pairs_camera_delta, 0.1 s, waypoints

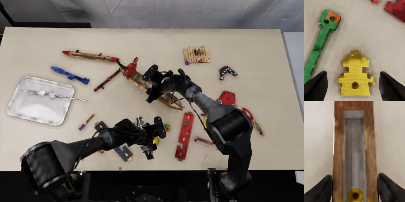R 1 -57 953, -42 2 91, 58 -76 29, 54. L -3 153 880, 31 25 92, 29 89 -34, 58. Camera 933, 2 -34 -94

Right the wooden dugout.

R: position x=+2 y=+12 z=+1 rotation rx=-0.4 ry=-2.4 rz=-6.9 grip=-41 | L: position x=-1 y=+1 z=+0 rotation rx=+0.0 ry=+0.0 rz=+0.1 grip=-1
